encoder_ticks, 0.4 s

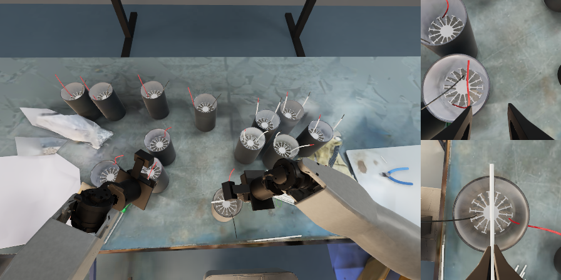R joints -32 -17 56 98 33 -51 81, 457 129 185, -5 39 -92, 99 12 0, 3. L joints -10 67 -10 -108 51 43 13, 511 394 197, 49 -29 -82, -50 -86 1, 35. Camera 346 239 795, 44 -4 -90, -3 -100 3
1687,1851,2682,3167,2425,1468,2971,3,1931,2812,1939,818,2626,2540,2195,35

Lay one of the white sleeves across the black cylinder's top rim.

1691,1906,2691,3108,2431,1481,2942,2,1931,2812,1939,818,2626,2540,2195,36
